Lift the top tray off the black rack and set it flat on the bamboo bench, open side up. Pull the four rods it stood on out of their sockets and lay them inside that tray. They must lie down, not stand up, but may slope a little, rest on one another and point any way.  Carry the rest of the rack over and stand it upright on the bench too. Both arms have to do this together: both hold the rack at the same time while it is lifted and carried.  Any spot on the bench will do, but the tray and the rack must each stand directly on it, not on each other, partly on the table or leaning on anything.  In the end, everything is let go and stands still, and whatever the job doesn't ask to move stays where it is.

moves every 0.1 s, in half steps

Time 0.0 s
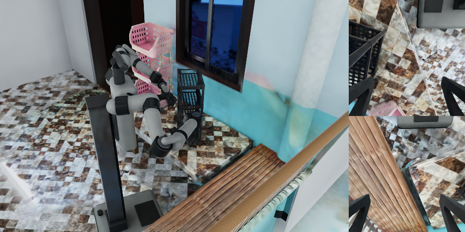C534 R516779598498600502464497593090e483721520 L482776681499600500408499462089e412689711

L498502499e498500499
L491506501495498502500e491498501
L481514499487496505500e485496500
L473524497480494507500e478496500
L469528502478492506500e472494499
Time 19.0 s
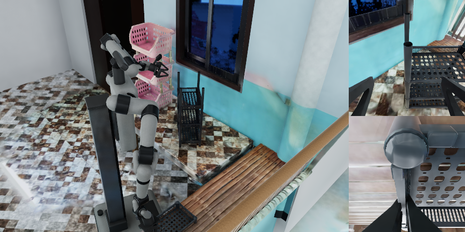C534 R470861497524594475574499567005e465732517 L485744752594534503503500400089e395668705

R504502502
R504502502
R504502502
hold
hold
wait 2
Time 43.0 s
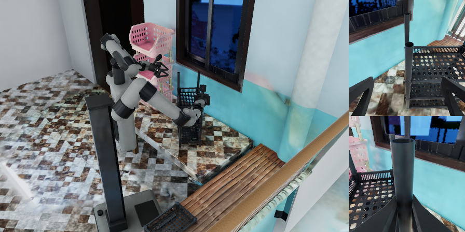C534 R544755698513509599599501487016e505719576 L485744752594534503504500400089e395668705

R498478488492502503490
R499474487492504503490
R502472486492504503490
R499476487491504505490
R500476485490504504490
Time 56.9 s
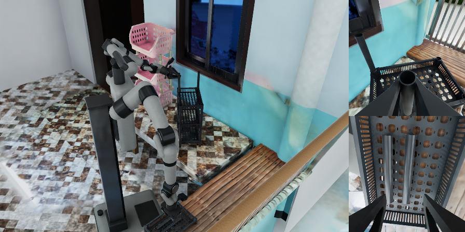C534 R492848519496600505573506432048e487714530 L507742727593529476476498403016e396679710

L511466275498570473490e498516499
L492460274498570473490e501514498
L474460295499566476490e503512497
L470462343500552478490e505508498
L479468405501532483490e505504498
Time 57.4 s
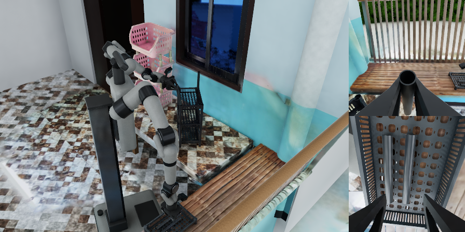C534 R492848519496600505573506432048e487714530 L502736677570512430429504430016e396682710

L494480463502514490490e503500497
L502488494502504494490
L504492506
L501496503
L501496503
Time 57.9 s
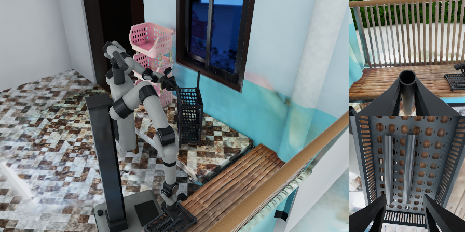C534 R492848519496600505573506432048e487714530 L502734673568511427426506433016e396682709

L500496504
hold
hold
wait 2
R524498542512498498500e505496504
R583482660541488491500e519486517
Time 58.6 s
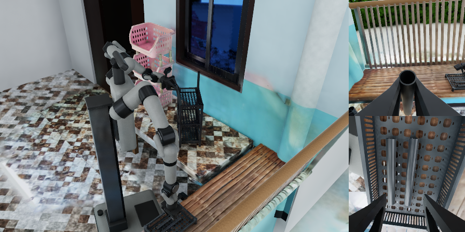C534 R494847525496599511574510433048e488713530 L502734674568510427426507433016e396682709

R656436813576474479500e536472532
R628444745557480482500e530480527
R628378799569464479500e534470538
R600278872588436476500e539446546
R585314788568454476500e530458536
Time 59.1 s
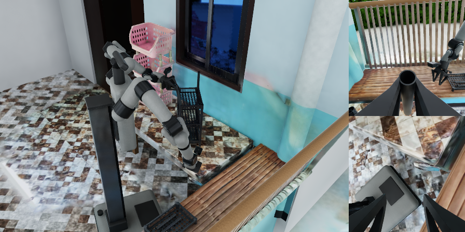C534 R525814606497571570594527477048e495705538 L502734674568510427426507433016e396682709

R546250798571442469500e532450548
R448208768569416470500e526434547
R465272695551440476500e519450538
R439274663547440470500e517448544
R396324600532438474500e507454531
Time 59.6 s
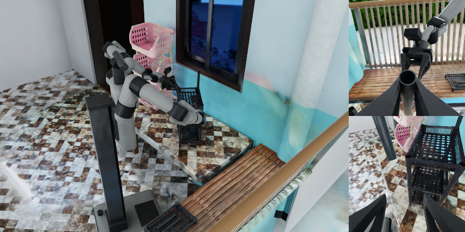C534 R516757657462536585592502540048e501692549 L502734674568510427426507433016e396682709

R408340586529448477500e506460528
R459414546516476487500e503478519
R493498501
R506518490
R508506497
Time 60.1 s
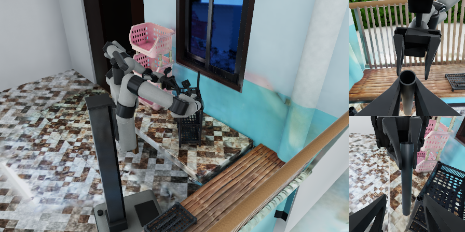C534 R506740667450530581583489555048e502688552 L502734674568510427426507433016e396682709

R508504497
R505502498
hold
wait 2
R488510523e507510516
R464528567e519528549
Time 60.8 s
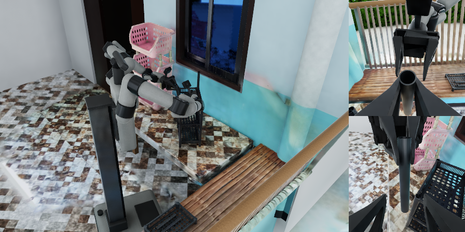C534 R507743669452532581584489554048e502688553 L502734674568510427426507433016e396682709

R449530583e521532560
R454510553e513520538
R483502515
R505502498
hold
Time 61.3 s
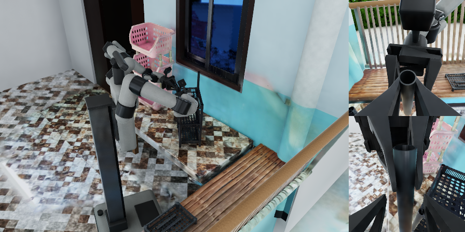C534 R500745677449531581582489556048e505692560 L502734674568510427426507433016e396682709

hold
hold
R501500503501502498460
R499500502500500500460
R499498502500500500468
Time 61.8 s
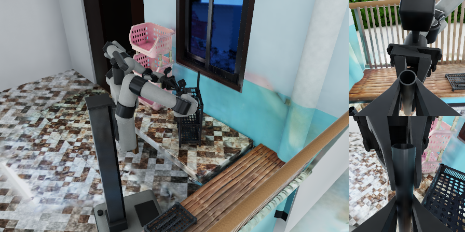C534 R500745678450531581583489555016e505692560 L502734674568510427426507433016e396682709

R497500501500500500485
R498500499500500500485
R500500500500500500485
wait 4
L500500500500500500540
L500500500500500500540
L500500500500500500540
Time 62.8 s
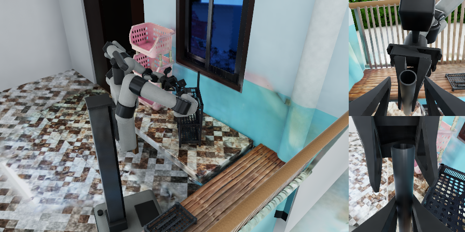C534 R500745678450531581583489555016e505692560 L502734674568510427426507433050e396682709

L500500500500500500539
L500500500499500502525
L500500500500500500511
hold
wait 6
R515520489497508503490e499504493
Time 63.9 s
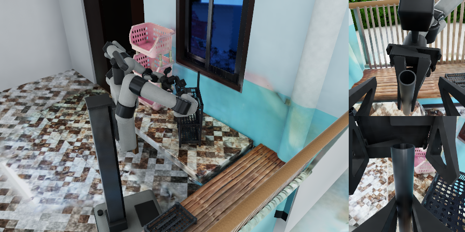C534 R501745678451531581583489555016e504693559 L502734674567510427426507433081e396682709

R555574451483528510490e494512472
R599654385462554519490e485524442
R623732302442578526490e473532418
R575656354461550516490e480520444
R550668306454554518490e473518439
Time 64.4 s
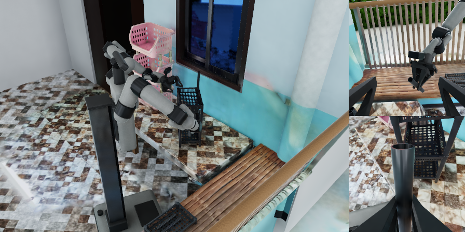C534 R522784645483555582598513511016e500698546 L502734674567510427426507433081e396682709

R527708215433574522490e458518422
R502672259446554521490e465514438
R453666204436554523490e457510437
R413634166424560521490e449500436
R417598241442542519490e460498451
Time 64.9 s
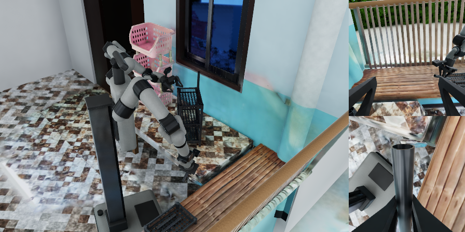C534 R513825571504592539585518451016e491699531 L502734674567510427426507433081e396682709

R373570216439538522490e455494451
R371528237439538518490e457488458
R391516308455526516490e468490472
R390500331461520516490e472492478
R444492405475512507490e484494487
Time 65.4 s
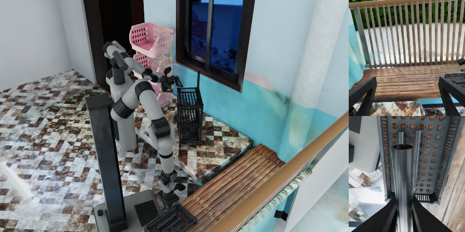C534 R488832521495600498569502428016e482698523 L502734674567510427426507433081e396682709

R464494446487506505490e490496492
R480498475495504502490
R498500495
hold
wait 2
R507506499e504506502
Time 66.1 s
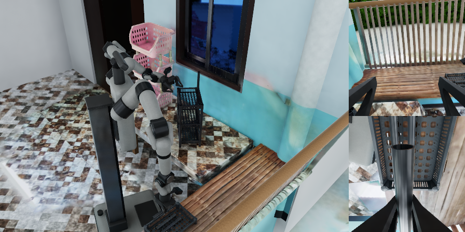C534 R484831515493600494567500426016e481698522 L502734674567510427426507433081e396682709

R519520491500498500490e510520506
R534542486500494500490e520542515
R547560491500494500490e525562523
R546574498502494501490e525578530
R540584503e520588534
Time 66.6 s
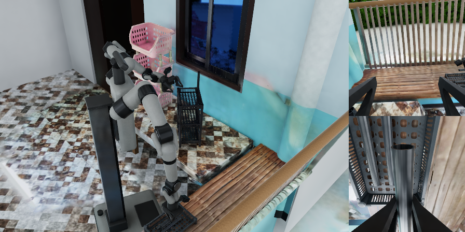C534 R495843510495600491570497428016e485710527 L502734674567510427426507433081e396682709

R530588506e513592538
R518586514e506592539
R504580517505502504490e499584539
R493570517505504504490e494572536
R488552514503504503490e491556527
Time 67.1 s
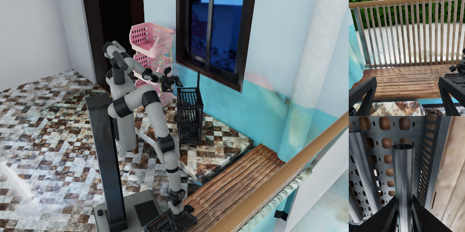C534 R500862510494600492568498427016e486730535 L502734674567510427426507433081e396682709

R488532514e493532517
R494514510e497514507
R498504504
hold
hold
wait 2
